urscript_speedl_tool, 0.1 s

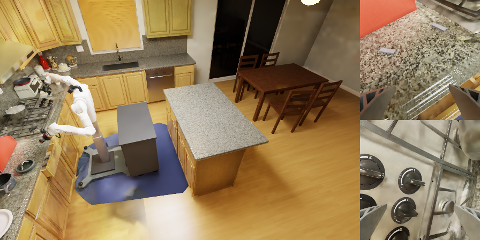R -1892 1302 2093, -47 80 -36, -68 -59 -43, 85. L -1433 1357 1295, -75 66 7, 24 16 96, 64. Camera 1444, 0 64 77, 100 0 0

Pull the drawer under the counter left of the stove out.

speedl(in_tool([0.000, 0.000, 0.000, 0.00, 0.00, 0.00]), a=5) # right
rq_move(0) # right
speedl(in_tool([-0.049, 0.013, -0.010, -0.32, -0.42, 0.44]), a=5) # left
rq_move(81) # left
